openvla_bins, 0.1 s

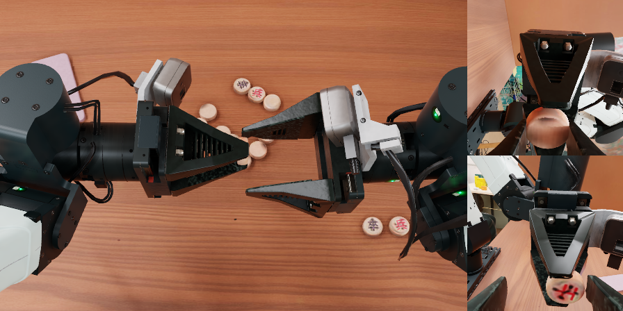R 23 5 506, -100 6 -2, -6 -94 33, 57. L 1 -2 514, 100 1 1, 1 -36 -93, 23. Camera 707, 0 -44 -90

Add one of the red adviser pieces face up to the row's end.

128 128 128 128 128 128 163 128 128 128 128 128 128 0
